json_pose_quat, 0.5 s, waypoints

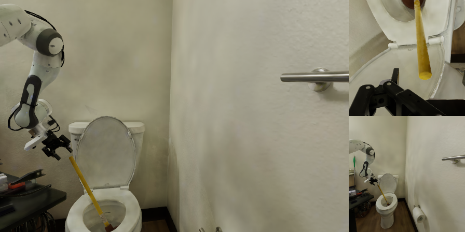R 550 145 675, 43 -44 -79, -18 82 -55, 88. Camera -291 -839 1071, 91 38 -14, 39 -92 3
{"arm": {"position": [0.550, 0.145, 0.675], "rotation": [0.187, -0.148, 0.934, -0.265], "gripper": 0.088}}

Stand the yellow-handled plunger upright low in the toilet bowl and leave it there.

{"arm": {"position": [0.580, 0.114, 0.625], "rotation": [0.191, -0.146, 0.935, -0.260]}}
